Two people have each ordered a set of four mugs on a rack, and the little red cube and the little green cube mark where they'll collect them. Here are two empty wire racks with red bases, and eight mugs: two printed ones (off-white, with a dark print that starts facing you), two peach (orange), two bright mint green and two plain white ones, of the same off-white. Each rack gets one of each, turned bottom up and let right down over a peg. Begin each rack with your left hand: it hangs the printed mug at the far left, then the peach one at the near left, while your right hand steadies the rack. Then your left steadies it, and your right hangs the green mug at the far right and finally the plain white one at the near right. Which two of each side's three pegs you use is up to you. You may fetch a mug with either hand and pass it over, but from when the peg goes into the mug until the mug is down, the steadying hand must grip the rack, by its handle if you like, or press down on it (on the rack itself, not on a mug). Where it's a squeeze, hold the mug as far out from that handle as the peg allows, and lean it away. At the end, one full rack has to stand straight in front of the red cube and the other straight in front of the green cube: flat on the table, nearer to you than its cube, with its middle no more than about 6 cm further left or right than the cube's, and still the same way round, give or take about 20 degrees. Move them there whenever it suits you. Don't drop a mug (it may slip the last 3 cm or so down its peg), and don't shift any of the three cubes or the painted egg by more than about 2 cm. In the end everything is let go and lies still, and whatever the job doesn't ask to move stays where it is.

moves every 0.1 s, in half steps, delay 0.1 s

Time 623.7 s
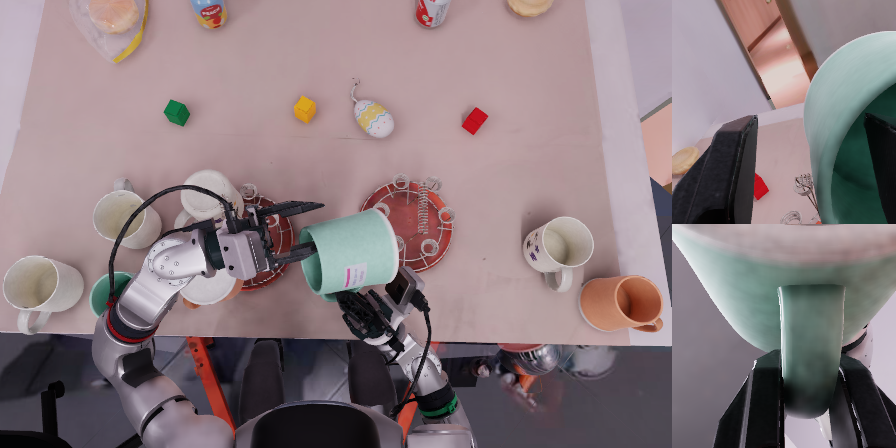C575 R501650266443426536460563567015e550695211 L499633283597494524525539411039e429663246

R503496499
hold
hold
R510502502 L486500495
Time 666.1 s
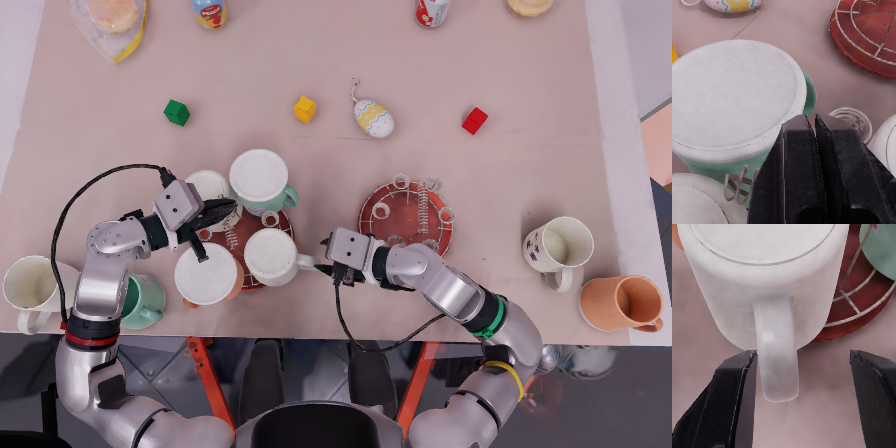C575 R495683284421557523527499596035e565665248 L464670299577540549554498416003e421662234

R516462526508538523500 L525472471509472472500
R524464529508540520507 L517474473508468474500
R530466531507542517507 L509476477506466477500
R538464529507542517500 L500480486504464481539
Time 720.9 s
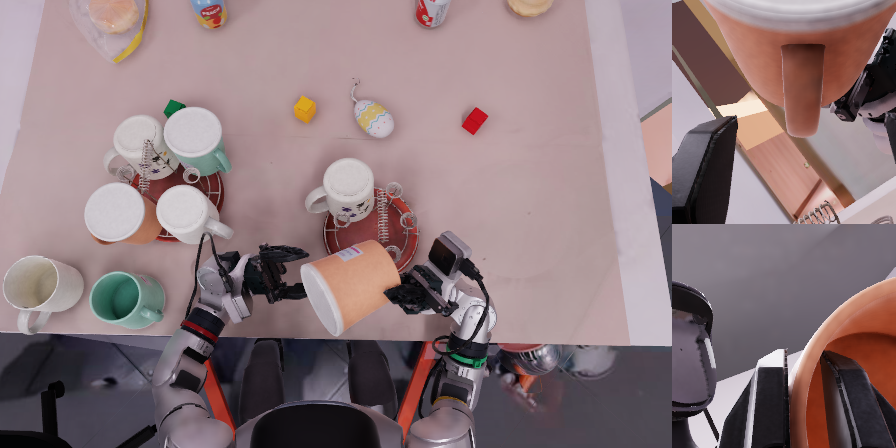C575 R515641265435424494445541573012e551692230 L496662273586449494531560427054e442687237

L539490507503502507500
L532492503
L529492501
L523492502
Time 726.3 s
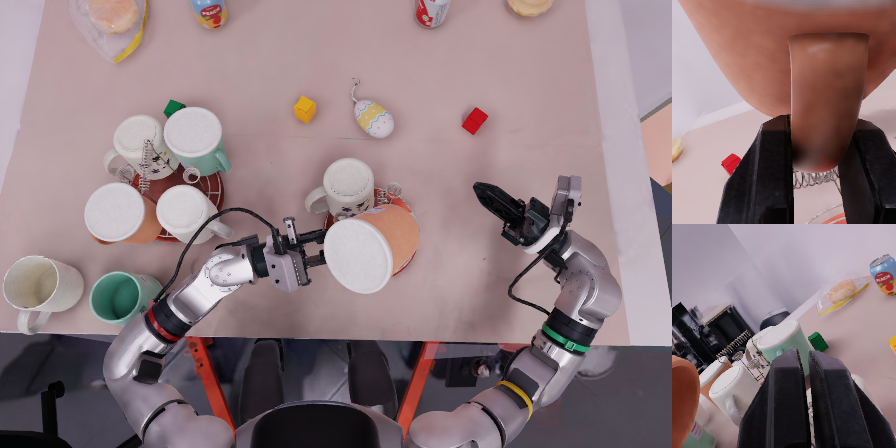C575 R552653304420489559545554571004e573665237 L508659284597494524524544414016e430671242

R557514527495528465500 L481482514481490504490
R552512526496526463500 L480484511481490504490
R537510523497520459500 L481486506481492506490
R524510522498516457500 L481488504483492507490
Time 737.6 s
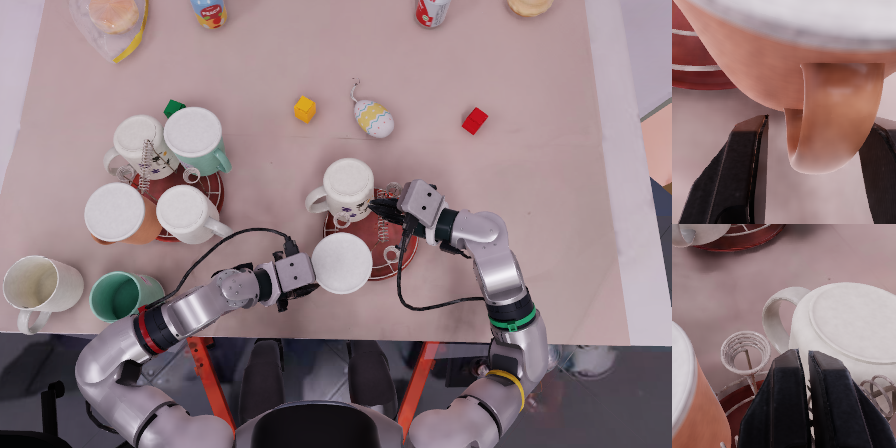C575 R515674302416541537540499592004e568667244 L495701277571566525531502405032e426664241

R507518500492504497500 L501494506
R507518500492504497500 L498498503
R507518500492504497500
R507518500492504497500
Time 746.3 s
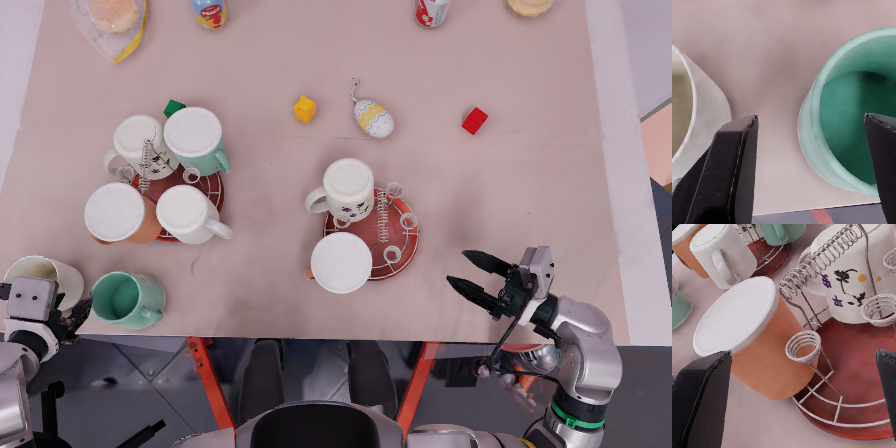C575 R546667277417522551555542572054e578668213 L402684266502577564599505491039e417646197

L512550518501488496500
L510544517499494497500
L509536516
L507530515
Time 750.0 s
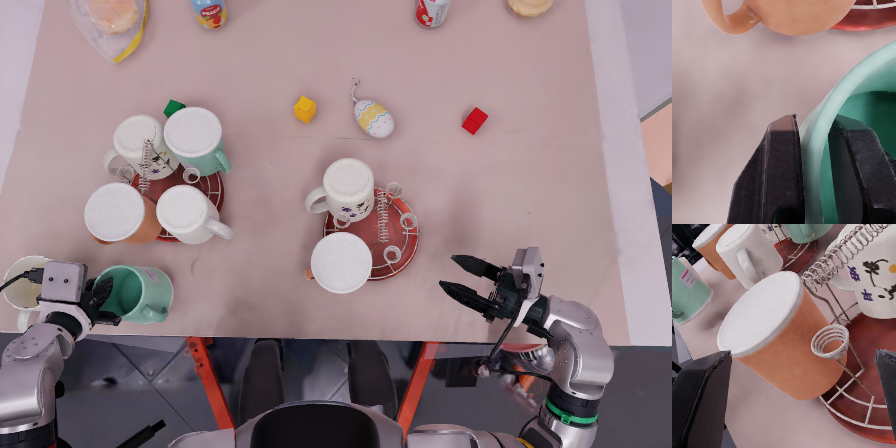C575 R543669275412517545547550573054e577670214 L411688274509572569599498489011e416650200

R477504487491488513500 L562496512516522487490
R474504485491486516500 L569494509517524485490
R477504487493488514500 L560494508516520487490
R477506487493490514500 L563492507518522488490
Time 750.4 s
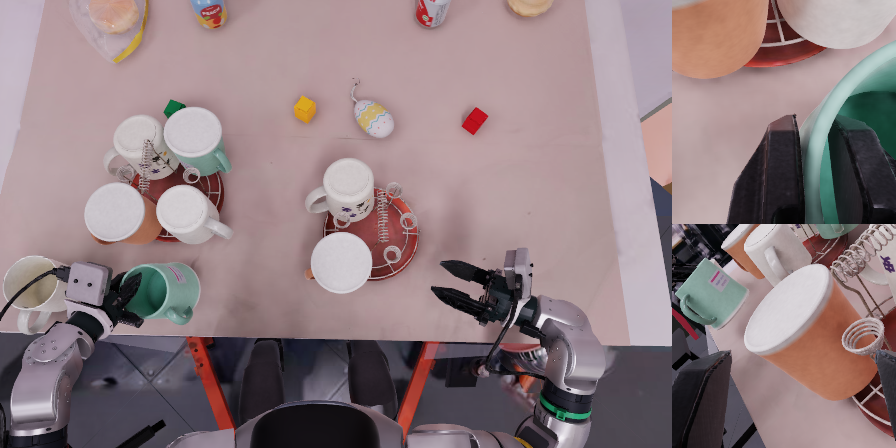C575 R539670273409512539538556573054e576671214 L423688276525564573596491475011e417654198

R476504486491488516500 L570490507519524486490
R480502486493490514500 L561490506518520488490
R479502485490488515500 L563486504519520486490
R475504483490488518500 L569482506525520485490
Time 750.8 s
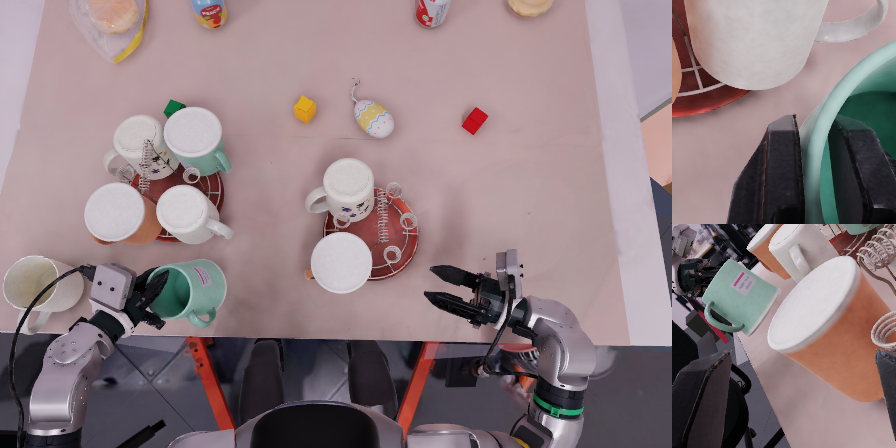C575 R537671272406507534531562572054e575673214 L433686277538555574592488462011e417657198

R480502486493490514500 L557482505520518489490
R479500485493488514500 L557478505524516487490
R476502481489486516500 L563474507529516486490
R473502479488486521500 L574462510537518482490
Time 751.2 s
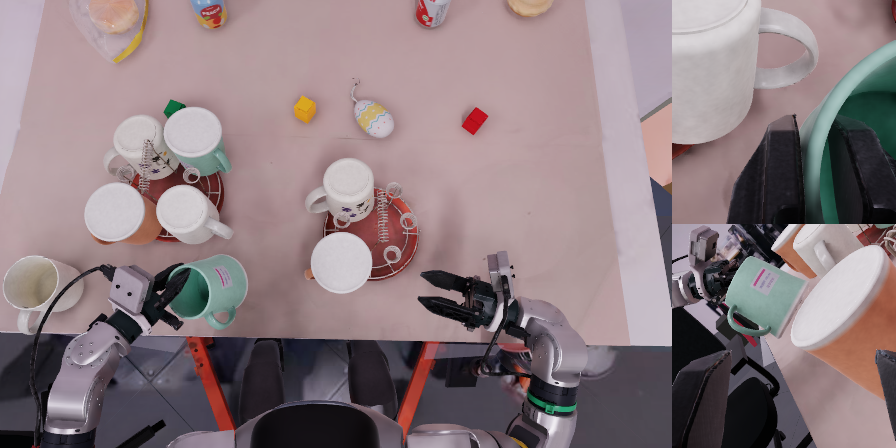C575 R533672269404501528521568570054e574675214 L444683278550540576586486451011e418662198

R473504479487486523500 L572460509539516483490
R473502479487486523500 L565456508540512481490
R472502478487486523500 L560452508541510482490
R474502477487486523500 L553450508541506482490
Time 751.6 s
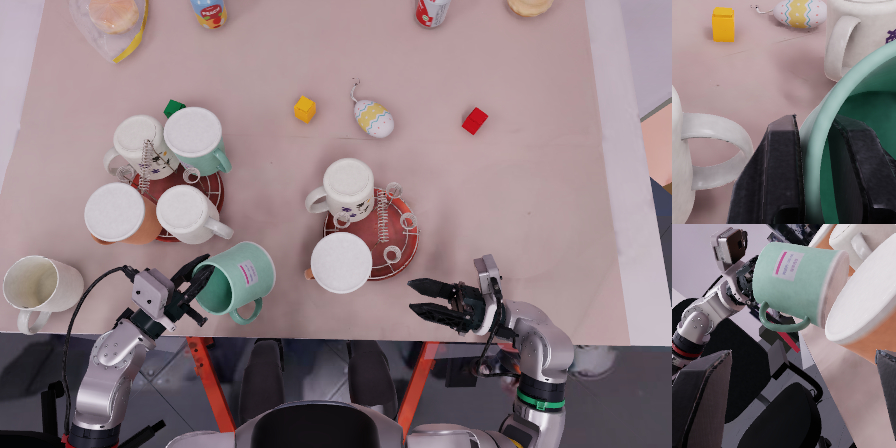C575 R529673266403490523508575566054e572678214 L456675280560516578580490441011e421671199

R474502477487486523500 L550450505543504481490
R474500477485486521500 L548448501541502480490
R474500477485486521500 L547448496542502478490
R477500477485486521500 L548452487542504478490
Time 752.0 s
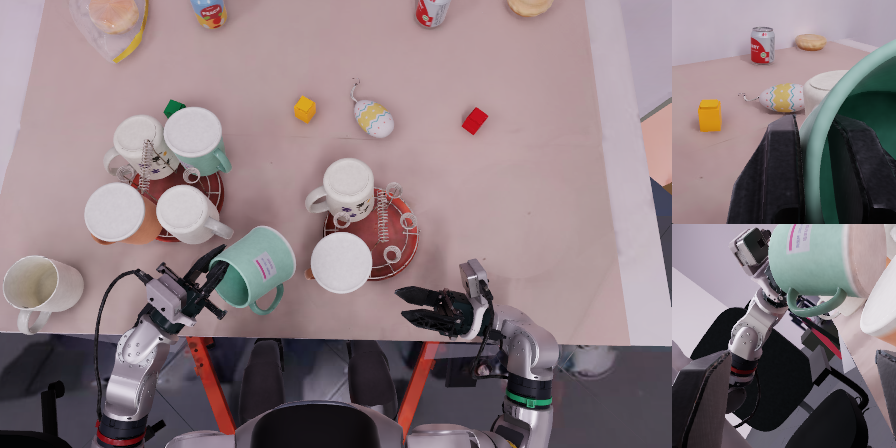C575 R526674264403481518496579561054e570680214 L462668282561493579579495438011e426679200

R477500477486486524500 L547456481542504478490
R479498478486486524500 L554462472540506477490
R478498480486486524500 L558466465542506475490
R479498481485488521500 L569472453540512477490
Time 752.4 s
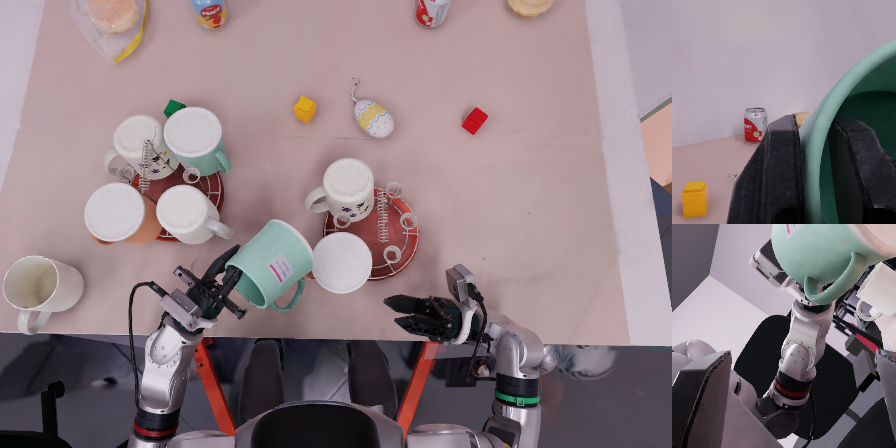C575 R522674260406469514481582554054e568683213 L470661280558463573578499437011e435688202

R480498479486488520500 L571476447537514482490
R485496483490490515500 L562482453529512486490
R487496486493492514500 L551484458522512489490
R489494488494492513500 L545488460518512491490
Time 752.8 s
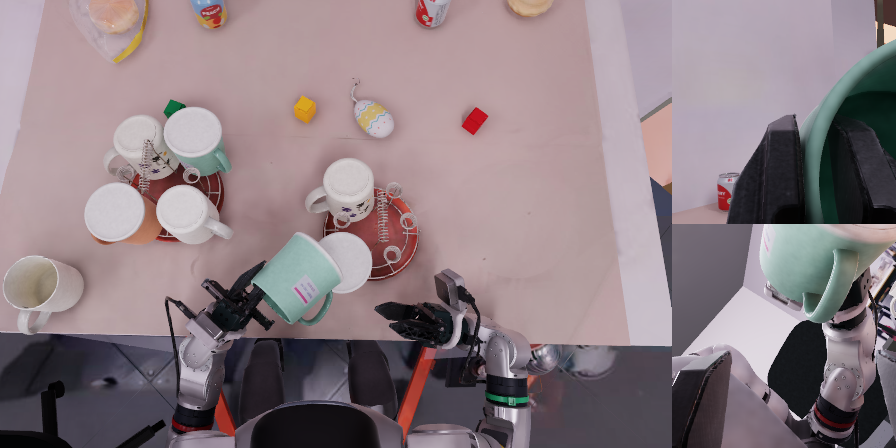C575 R519675258408462512471583547054e566685212 L479658274557445561575505434011e445694201

R491496489495494511500e501498498 L541486462516510491490
R492496490494494508500e504496498 L534486468514508490490
R493496493497494508500 L531486473511508491490
R493496495498494506500 L526488477508508491490
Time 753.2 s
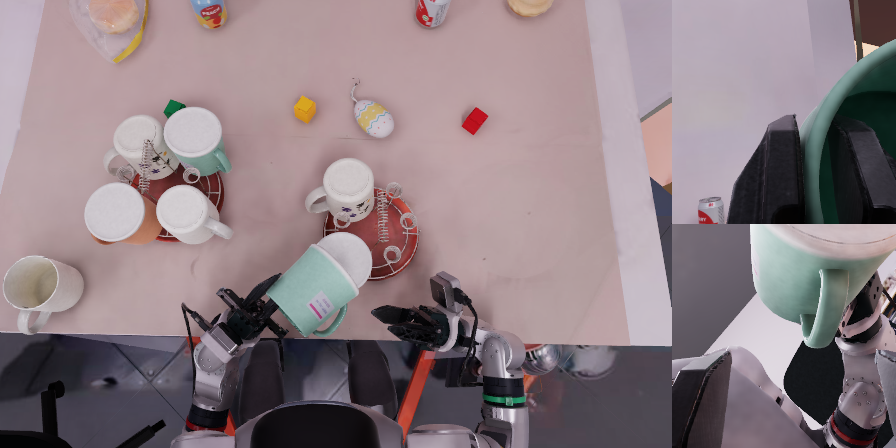C575 R519675257410458511466583544054e566685212 L485658269559440555573509432011e449695200

R495496494498496506500 L523488477508508491490
R493496493497496505500 L522486476508508491490
R493496493497496505500 L522486479507506490490
R493496493498496506500 L522486479507506490490
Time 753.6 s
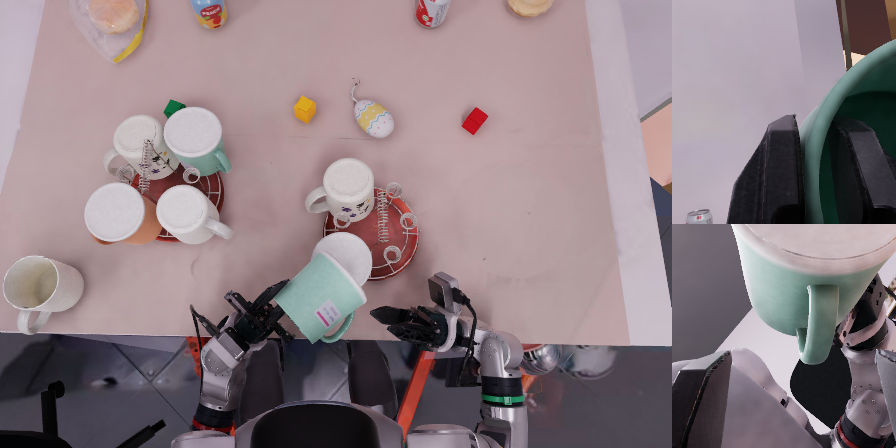C575 R518675257411456511465583543054e566685212 L487658267559438551571510430011e451695200

R495496494499496504500 L517488483506506492490
R496496495 L513488485505506493490
R496496495 L509486487503504492490
R496496495 L508486488503504492490
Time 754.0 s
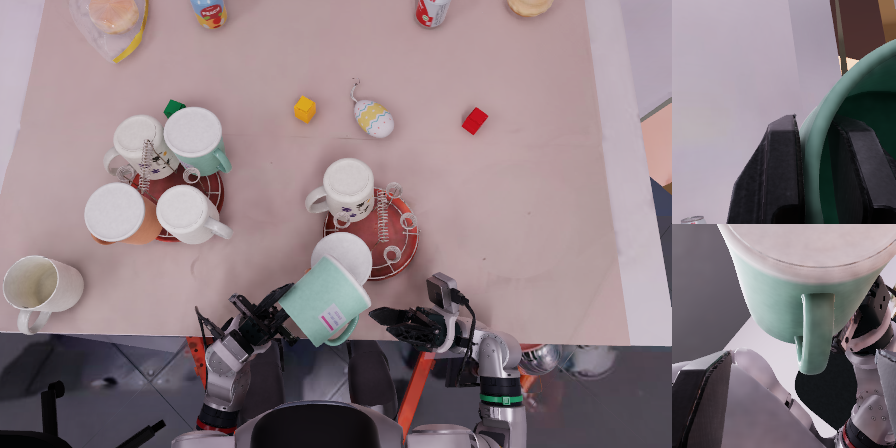C575 R518674257411455511463583542054e565686211 L489658266559437550570511430011e452695200

R498496496 L508486488503504492490
L508486488503504492490
L507486490503502492490
L503492495
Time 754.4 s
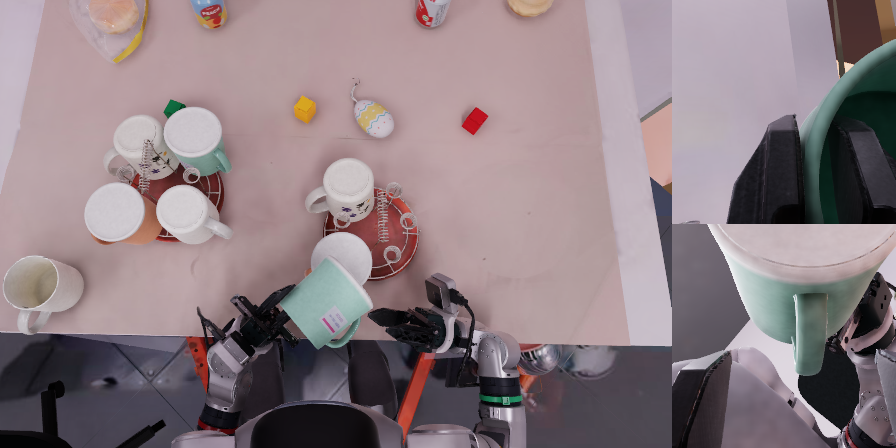C575 R518674256412454510462583542054e565686212 L489657265559435549570510429011e452696200

L502496497
hold
hold
hold
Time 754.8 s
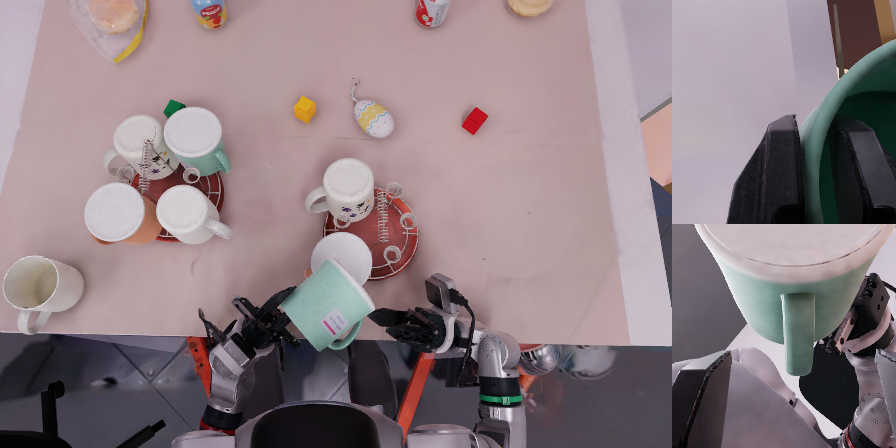C575 R517674256412454510462583542054e565686211 L489656265558434548570509429011e453696200

hold
R485498494
R470494487502504501500
R458492480501506503500
R458490480503506502500
R463488484504504501500
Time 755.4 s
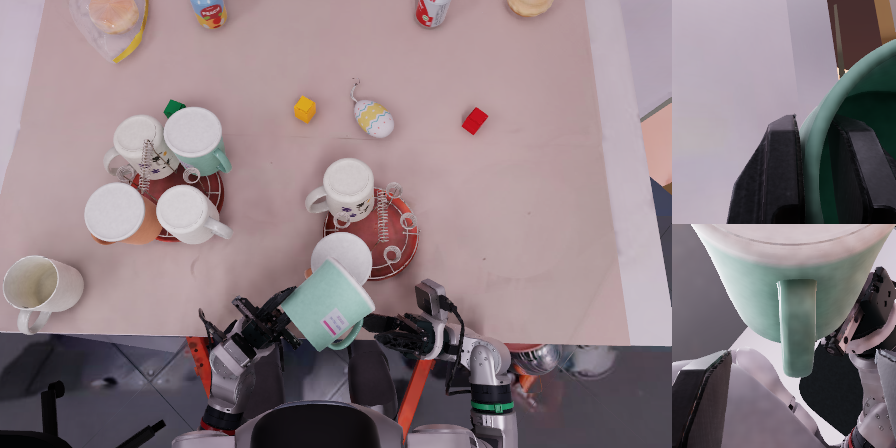C575 R512673253412453511462582542054e562688209 L490656265557434548570509429011e453696200

R468490490
R472492495
R478492497
R480492498
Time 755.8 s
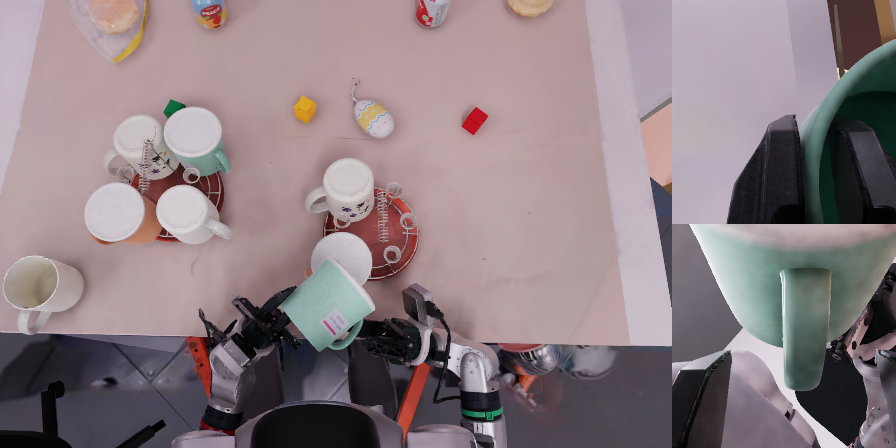C575 R507671252412454511463581544054e559690207 L490656265557434548570509429011e453696200

R482492497
R482494497
R482494497
R484494499
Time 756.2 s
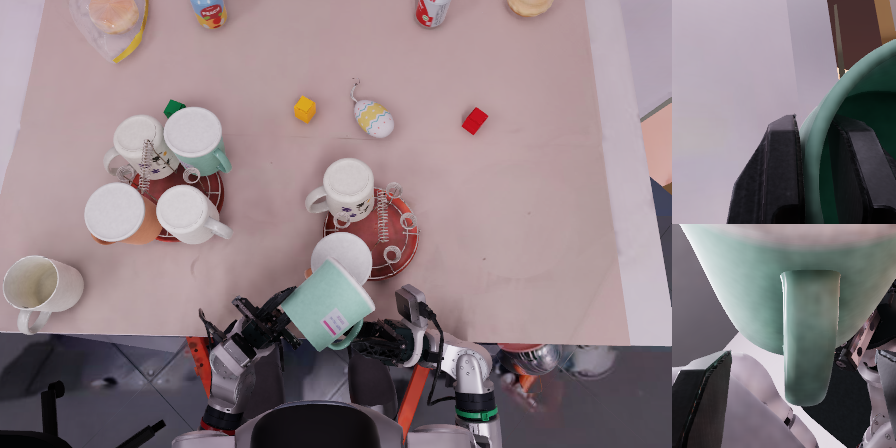C575 R504670251412454511463582544054e558690207 L490656265557434548570509429011e453696200

R491496499499502502460
R496498499499502502460
R497500501499500502461
R497500501499500502480
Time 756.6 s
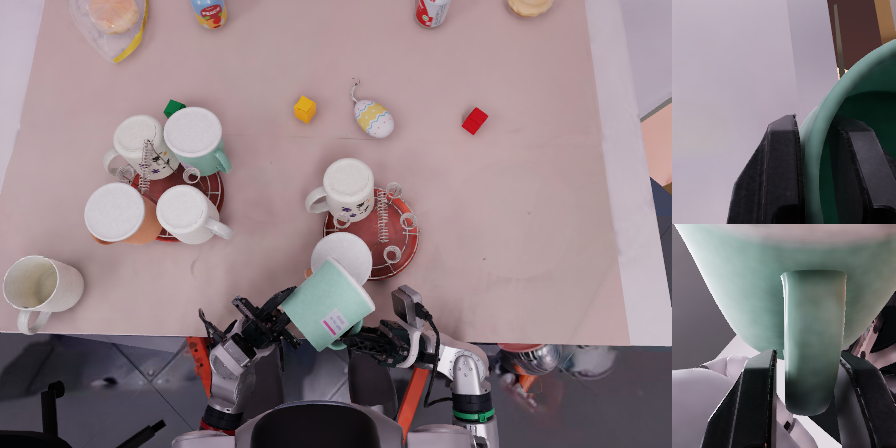C575 R503670251412454511463582544017e557691206 L489656265557434548570509429011e453696200

R497500501499500502486
R497500501499500502486
R499500502499500502486
hold
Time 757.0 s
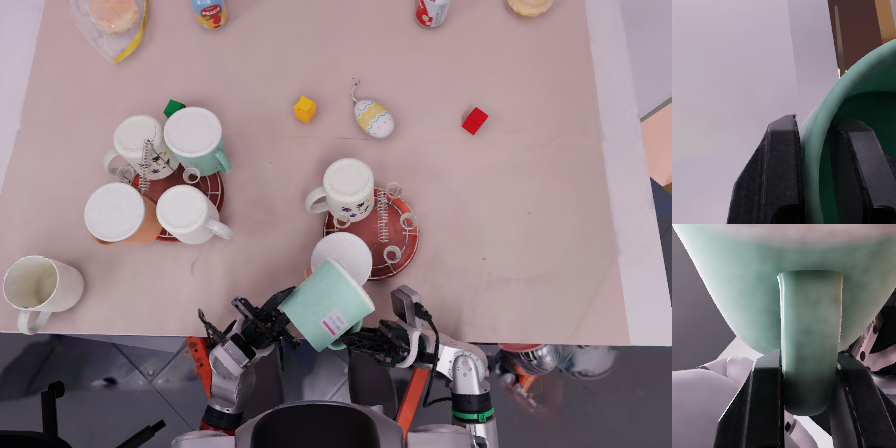C575 R503669251412453511462581544015e557691207 L489656265557434548570509429011e453696200

hold
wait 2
L500500500502502501529
L500500500502502501529
L501502503499500502521
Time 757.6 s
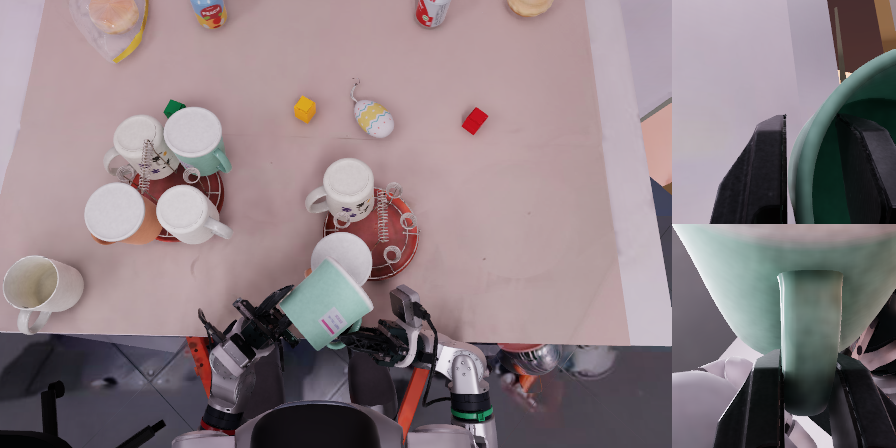C575 R502670251412454512463582543015e557691207 L489656265557433548570509429018e453696200

R502494497 L501506503
R502494497 L501506503
R501496498 L500504500
hold
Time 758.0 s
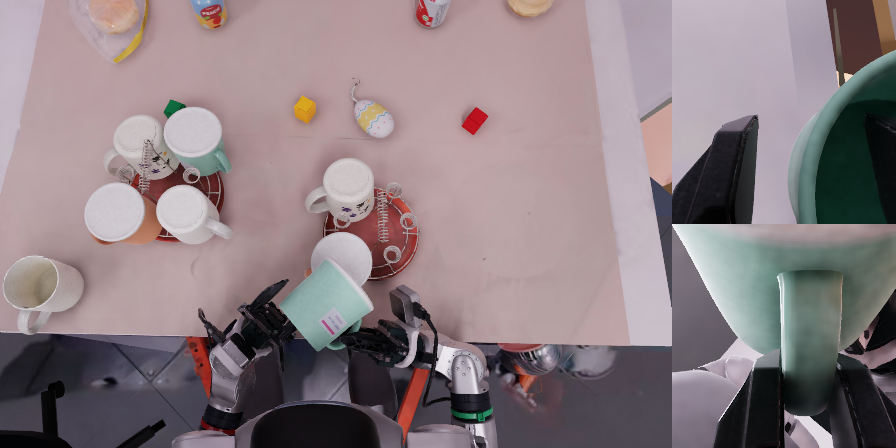C575 R502670251412453512462582543015e557691206 L489655265557433547570509429039e453696200

R502500501
hold
R507500507 L490508490
R515500513 L480514484
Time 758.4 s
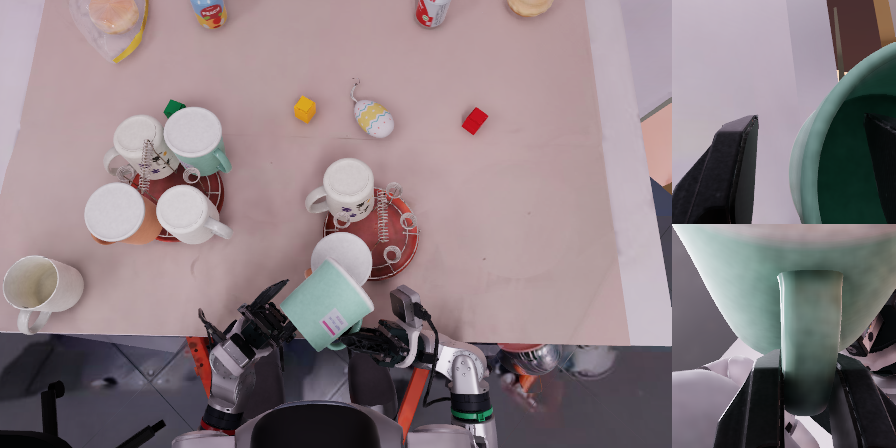C575 R503670251413453511462581544015e557691207 L489656264557433548570509429039e453695199

R521500519 L468518476
R525500520 L462518474
R539494535505498493490 L482518497495508504467
R552488548510498485490 L504518522490516508467
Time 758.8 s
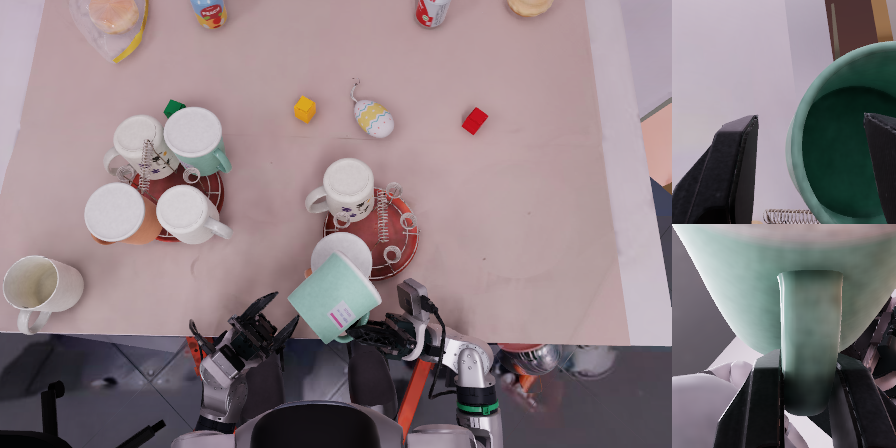C575 R506670254412454511463581545015e560690210 L485659260558434548569509428032e450694196

R561484557513498482490 L520520541485520511481
R558478560514502483490 L524522546480520515500
R555476565516508477490 L526522550479520517500
R545478558515510479490 L522520545481518516500
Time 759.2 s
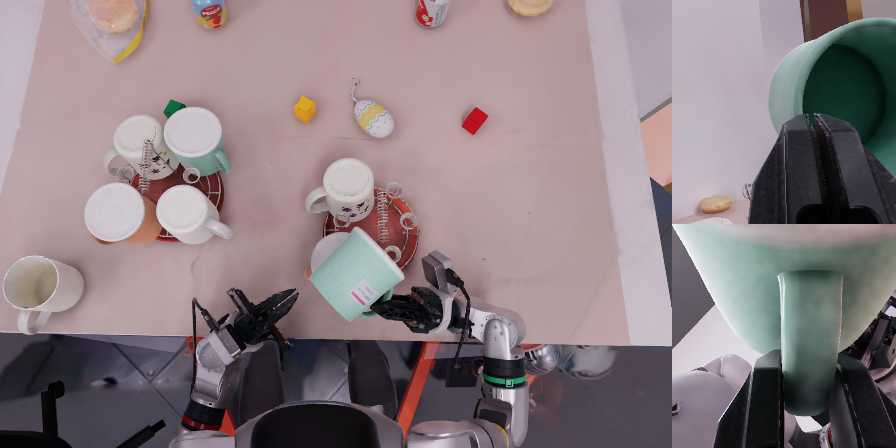C575 R515666264407464505471581552015e567684221 L489662266569443544559509420002e445694203

R541474560518512478490 L523518548480516518500
R540468565519514476490 L525518552478518521500
R533472554516514480490 L519514543480514518500
R525474559513514477490 L520510541479512520500
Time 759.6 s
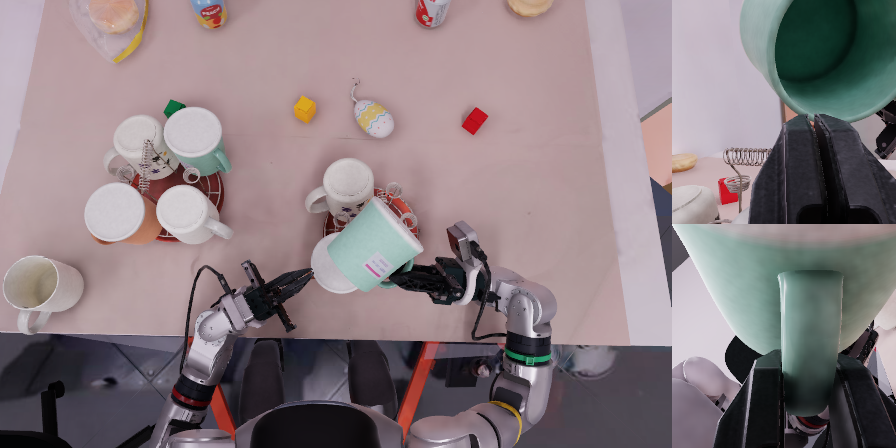C575 R521661273403476506485577562015e571676230 L494665274581458541548507412002e440693213

R519470567515516474490 L525506544478512524500
R518472561512516479490 L521500536484510520500
R506486562506516477490 L524498529484508520500
R493490573504518473490 L529492525482508522500
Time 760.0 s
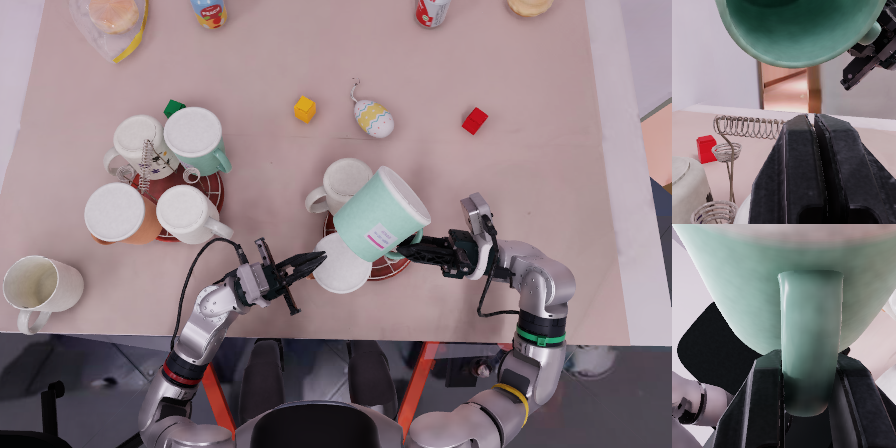C575 R523657283401488511499573569015e571668238 L499667280589474538540502408002e436689223

R491490572505518472490 L528488522485508521500
R501498576505520472490 L535490512485508526500
R505502584506522467490 L546490508484508530500
R509500567507520476490 L535490502488506524500
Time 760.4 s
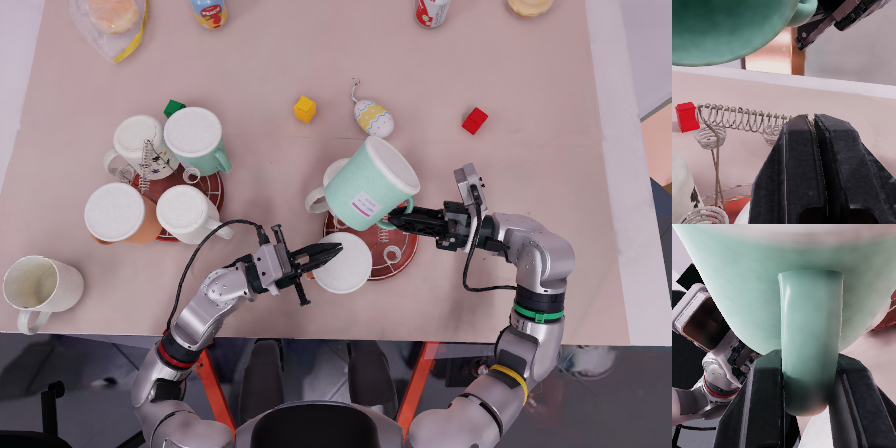C575 R520656294402505518516569570015e568662246 L506666283594492534534500406002e435684233

R523504562510520475490 L533500516488502528500
R536506567515522471490 L536502530488498535500
R553502568521522466490 L546500549486496541500
R567508558521520463490 L545504561481492541500
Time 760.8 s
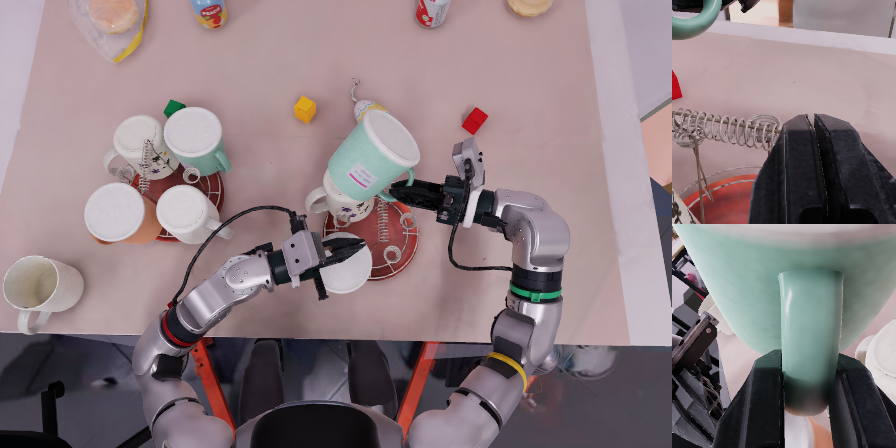C575 R523658305406519527533561572015e565656251 L514665285594513531531501405002e438677245

R556506539515516474490 L526504550485492526500
R562506526515512471490 L524504546486490527500
R570504519516510470490 L531496543489490529500
R562500519517510473490 L528488537493492524500
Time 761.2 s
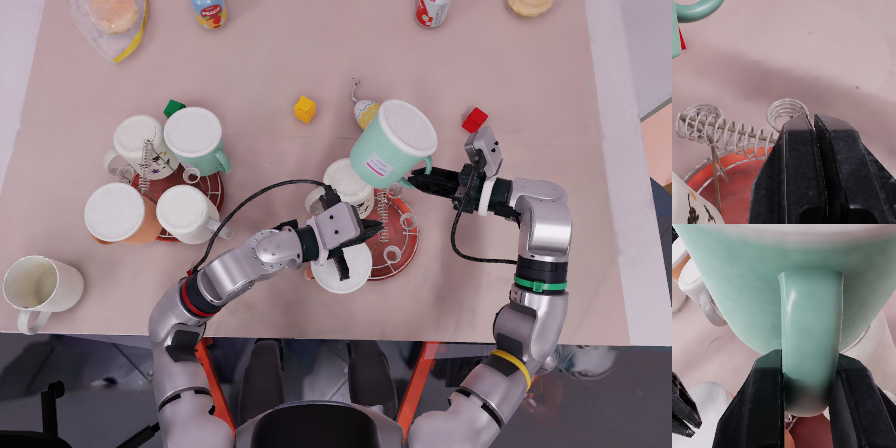C575 R531662310412533534547549574015e565652252 L522667292588535531533500406002e446668256

R551500511512506479490 L511512530494492513500
R541494504509504484490 L505520521498494503500
R541490504509506484490 L507514517
R535490505508506488490 L506506516
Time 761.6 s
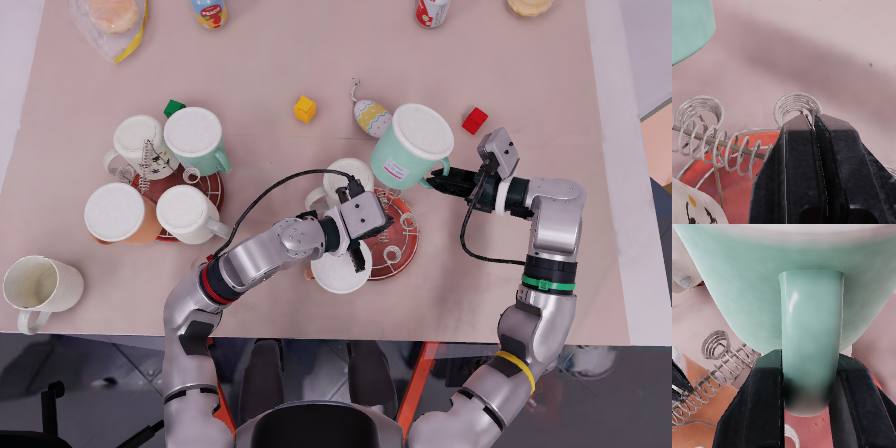C575 R538665311417543536553540575015e565649252 L525672294583546531535499406002e452663259

R531488507507504490490 L506500516504496498500
R529486508508504491490e503476495 L503500514
R527486507508506491490e505478493 L501506513
R521488505506506495490 L499510512
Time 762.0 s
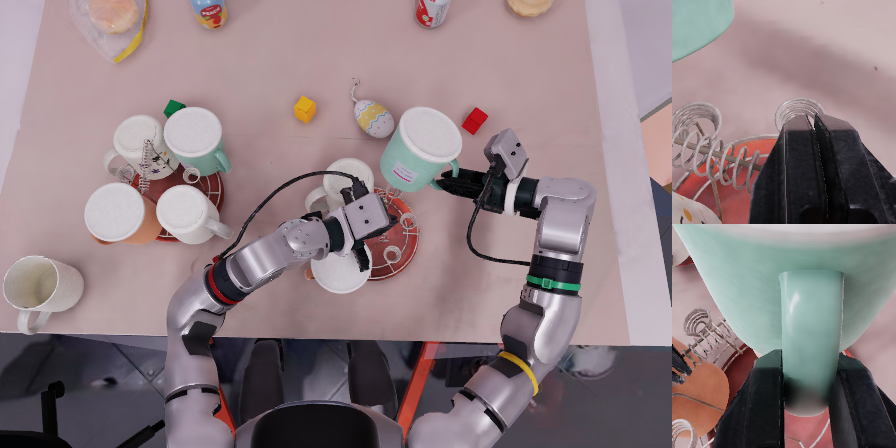C575 R542666310419547536554535576015e566648251 L527674295584543532535501406002e453665259

R520486506506506495490 L498516510
R523484506506506495490 L496518512498496503500
R521480508507506497490 L493516510497496505500
R519480508507508497490 L492516509494496505500
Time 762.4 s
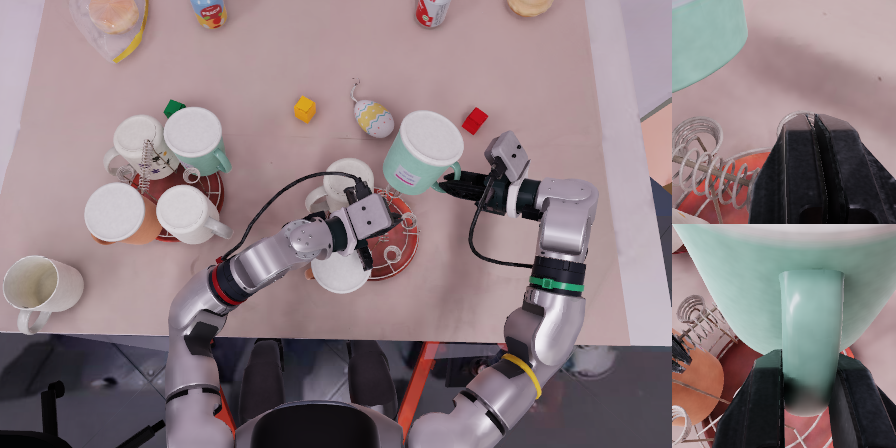C575 R543667310421550535555534577015e566647251 L528674296585540533535503406002e453666259

R516480509508508498490 L490514508494496505500
R512480508507506500490 L490514508494496505500
R513480509506506502490 L490514508495496507500
R513478509506506502490 L490512508495496507500
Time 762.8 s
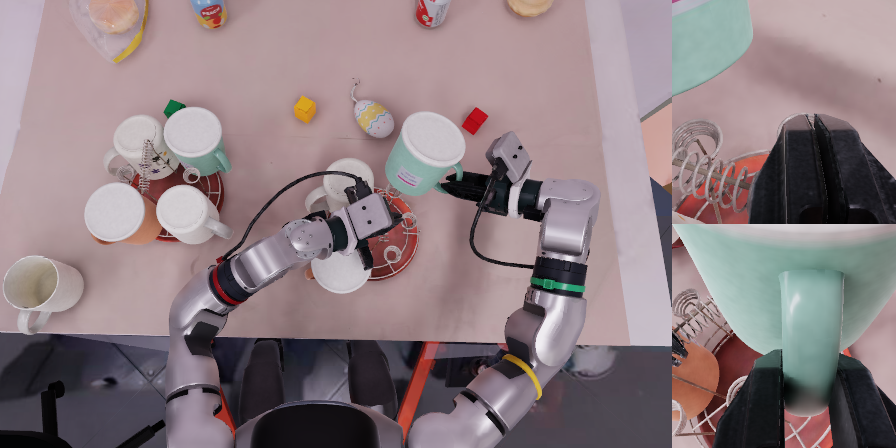C575 R544667310421551535555533577015e566647251 L528674296586540533535502406002e453666259

R508484506506504499490 L490514508494496505500
R505492503 L489514509494494505500
R503494502 L490512508494494505500
L490512508494496505500
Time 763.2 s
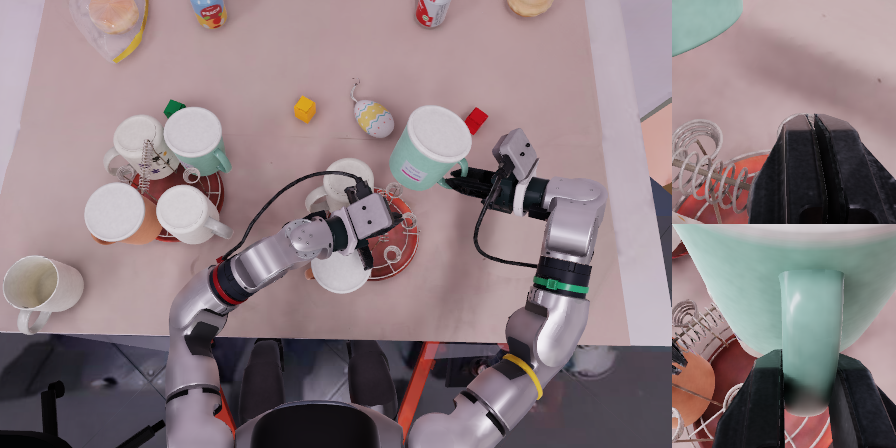C575 R545665311422549538557531576015e566646251 L529674296586540533535502406002e453666259

L488516506494496505500
L488514506494496505500
L488514506494496505500
L487516508493496507500
R500506500 L487514508494496505500
R500514500 L488514506494496505500
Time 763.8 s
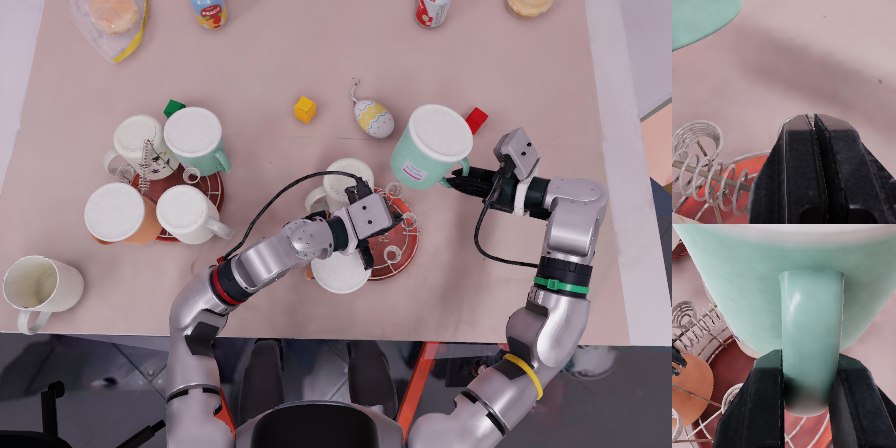C575 R546664311422549539557531576015e566646251 L529674296586540533535502406002e453666259

R500518500499500502490 L488514506495496507500
R497516501 L487514508495494507500
R494508501 L487514508494494505500
R494510501 L487514508494496505500
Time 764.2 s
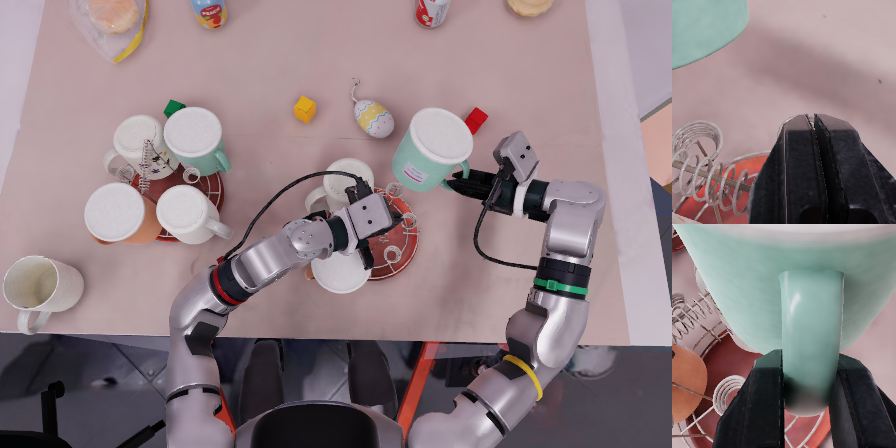C575 R546667311423550539558531575015e567647250 L529674296586540533535502406002e453666259

R493514500 L488516506493496507500
R493518500498496503490 L487516508493496507500
R492518502 L488514506494496505500
R494518501 L488514506494496505500
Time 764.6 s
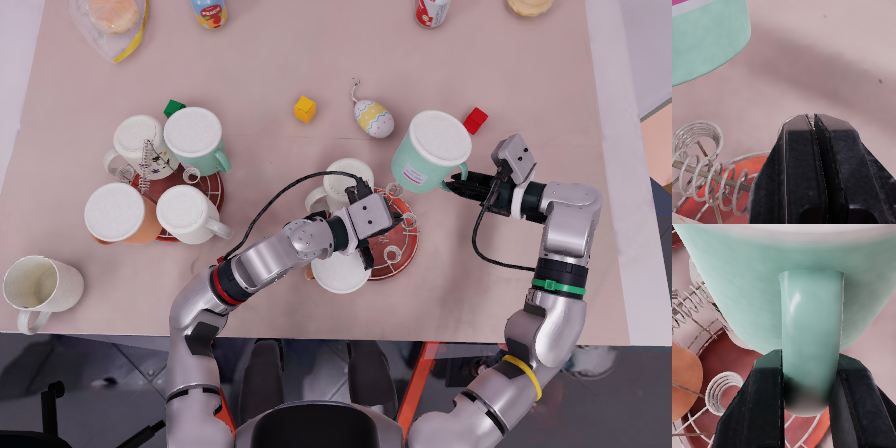C575 R546669311422549539557532575015e567648250 L529674296585540533535503406002e453666259

R498520499 L488514506494496505500
R495520497 L487514508494496505500
R491518499499498502490 L487514508494496505500
R490514500 L487514508494496505500
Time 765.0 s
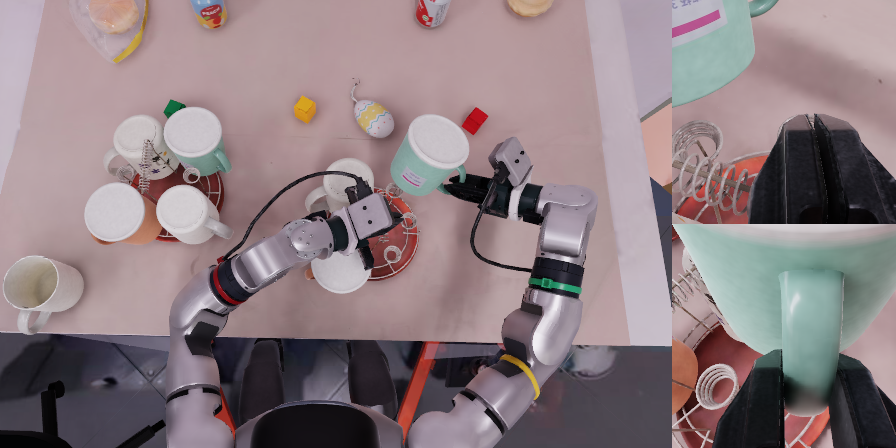C575 R546672311422550538558533575015e566650251 L529674296586540533535502406002e453666259

R490514500 L487514508494494505500
R491518499498498503490e501500498 L487514508494494505500
R491518499e501500498 L487514508494494505500
R492512497 L488516506493496507500
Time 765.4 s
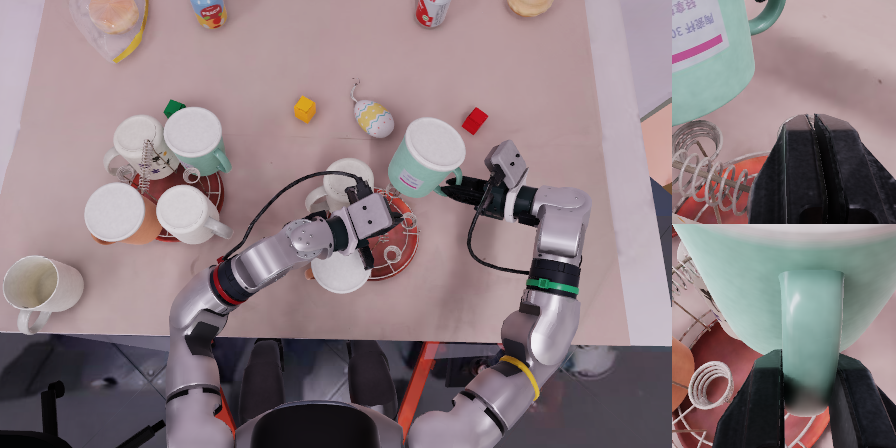C575 R546675311422550538557533575015e567651250 L529674296586540533535502406002e453666259

R495514497 L488516506493496507500
R493514495 L487516508493496507500
R492516494 L487514508495496507500
R491512496502498501490 L488514506495496507500
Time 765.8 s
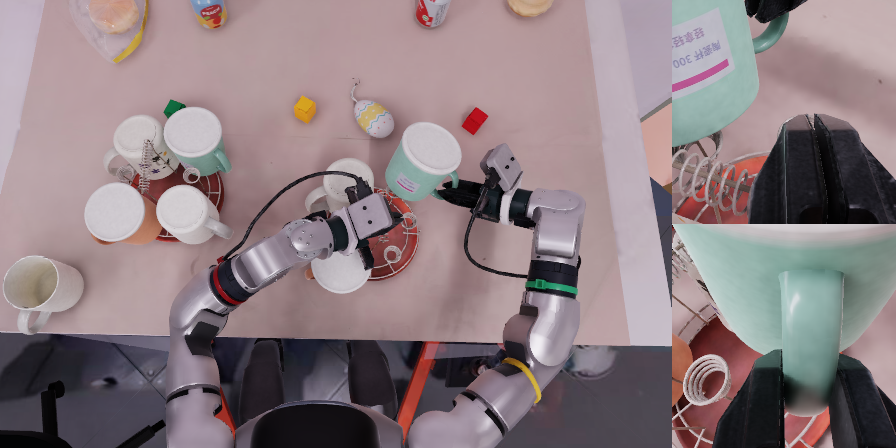C575 R545677310422550537557534575015e567651250 L529674296586540533535502406002e453666259

R492510497 L488514506495496507500
R492508497503498499490 L487514508494494505500
R492508497502498497490 L487514508494494505500
R489510495502498494490 L487514508494496505500
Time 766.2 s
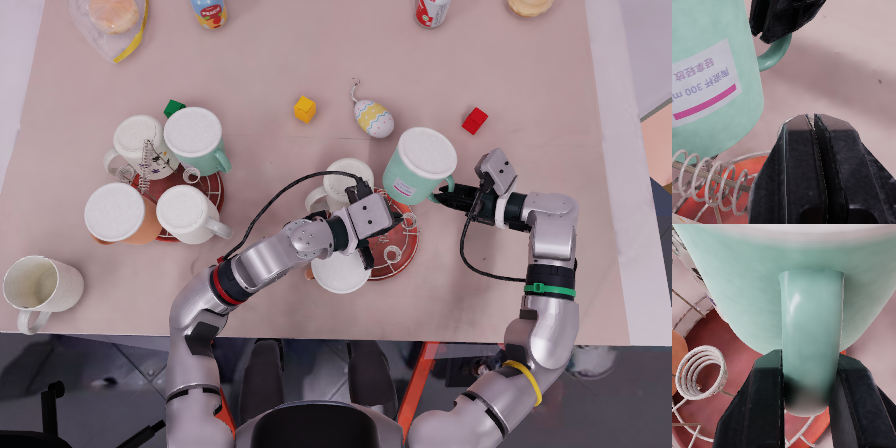C575 R544680310422551536557533575015e568652249 L529674296586540533535503406002e453666259

R489514495501498491490 L487516508493496507500
R490516493501498491490 L487516508493496507500
R487512494503498492490 L488514506494496505500
R490510493502498494490 L488514506494496505500
